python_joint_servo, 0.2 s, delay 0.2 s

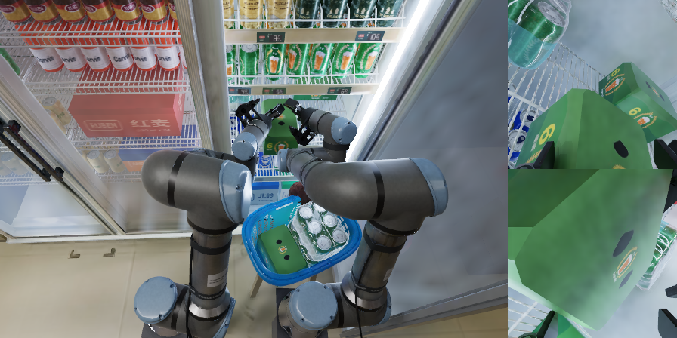R joints -84 -111 -116 14 110 -134, 687 -177 131, 75 43 -51, 12 67 73, 88. L joints -102 -117 -114 27 84 -46, 676 -95 130, 87 -29 -40, 7 -73 68, 88. Camera -135 -36 984, 54 0 -84, 3 -100 2
right.servo_j([-1.468, -1.934, -2.019, 0.238, 1.923, -2.346])
right.gripper.move(0.088)
left.servo_j([-1.776, -2.040, -1.989, 0.474, 1.466, -0.795])
left.gripper.move(0.088)

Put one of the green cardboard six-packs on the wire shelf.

right.servo_j([-1.498, -1.851, -2.103, 0.230, 1.965, -2.369])
left.servo_j([-1.788, -1.956, -2.090, 0.489, 1.465, -0.799])
left.gripper.move(0.087)
